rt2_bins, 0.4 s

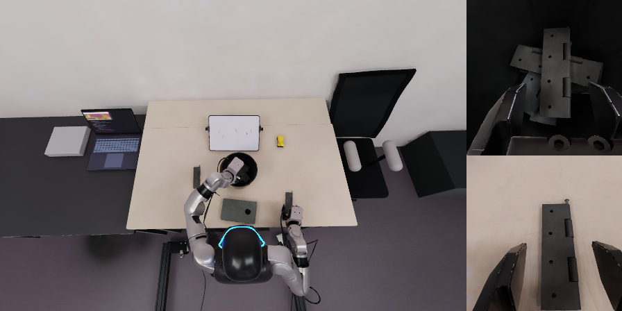R 212 -260 43, 84 -13 -53, -16 -99 0, 55. L 369 -1 124, 44 -37 -82, -64 -77 -1, 54. Camera 48 17 1081, 40 0 -92, -4 -100 -1

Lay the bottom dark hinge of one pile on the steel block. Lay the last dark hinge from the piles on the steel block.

0 128 127 127 128 128 128 91 125 164 159 86 79 177 93
